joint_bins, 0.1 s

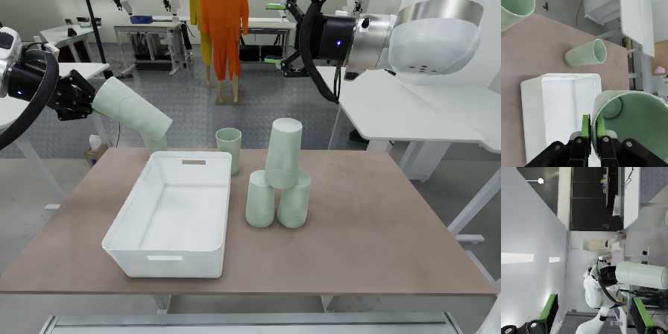R joints 54 -27 -19 -129 102 148 -23, 464 -26 489, 35 94 0, 0 -1 -100, 83. L joints -35 -43 43 -140 -31 125 11, 459 356 322, 33 -77 -55, 0 -58 81, 6. Camera -79 11 576, 78 -2 -63, -1 -100 2

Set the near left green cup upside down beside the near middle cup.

128 128 128 128 128 128 128 255 123 126 127 127 120 132 127 0
